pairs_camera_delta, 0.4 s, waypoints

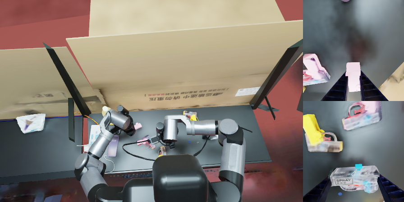R 94 225 1285, -5 37 93, -33 -88 33, 82. L -114 171 1352, 18 30 94, -35 -87 35, 22. Camera 1367, 0 -37 -93

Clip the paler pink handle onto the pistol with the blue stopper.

R: position x=+0 y=+1 z=-2 rotation rx=-2.9 ry=+17.7 rz=+44.0 grip=-40 | L: position x=+17 y=+22 z=-24 rotation rx=+0.6 ry=+0.6 rz=+3.3 grip=-22
